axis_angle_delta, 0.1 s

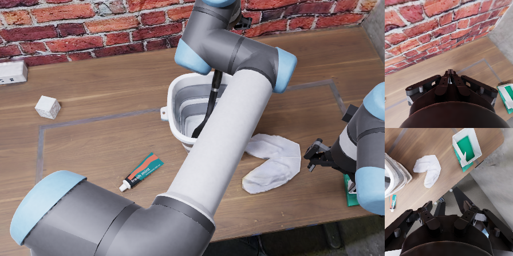R 323 -253 309, -3 0 -100, -67 -74 2, 85. L 747 -109 379, 48 -24 -84, -45 -89 0, 2. Camera 92 101 1044, 48 -9 -87, -18 -98 0

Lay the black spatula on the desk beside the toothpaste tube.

right position: 0.0 0.0 0.0
left position: -2.7 1.7 -1.4; rotation: -0.46 -0.85 -0.24 1.4; gripper: 4.3
